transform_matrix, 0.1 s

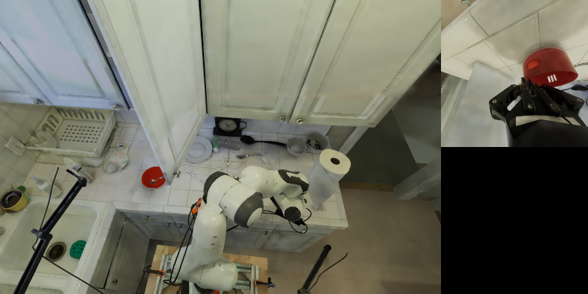R 456 -433 69, 62 -26 -74, 39 92 0, 5. Camera -102 -74 1291, 56 6 -82, 11 -99 0
matrix: -0.683 0.391 0.617 0.456 0.291 0.920 -0.262 -0.433 -0.670 0.000 -0.742 0.069; gripper: 0.005

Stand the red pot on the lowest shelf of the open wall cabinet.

matrix: -0.682 0.393 0.616 0.455 0.293 0.919 -0.263 -0.433 -0.670 0.001 -0.742 0.078; gripper: 0.000
